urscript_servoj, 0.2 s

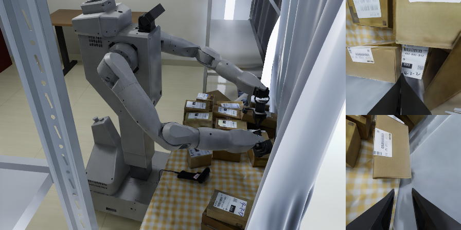R joints -54 -26 67 56 2 8 44, 773 -46 168, 31 62 -71, 85 16 51, 37. L joints 62 36 -77 -61 -37 -52 54, 716 201 161, 3 -22 -97, -18 96 -22, 0. Torso joints -446. Base. Camera 616 -1334 1225, -23 79 -56, 96 28 0
servoj([-0.9433, -0.4571, 1.1676, 0.9763, 0.0417, 0.1478, 0.7637]) # right
rq_move(150) # right
servoj([1.0792, 0.6224, -1.3415, -1.0670, -0.6428, -0.9035, 0.9364]) # left
rq_move(255) # left
set_torso([-0.446])
set_base([0.000, 0.000, 0.0000])

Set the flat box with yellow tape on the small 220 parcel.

servoj([-0.9250, -0.4242, 1.1821, 0.9021, 0.0560, 0.1950, 0.7321]) # right
servoj([1.0653, 0.5964, -1.3478, -1.0051, -0.7140, -0.9034, 0.8571]) # left
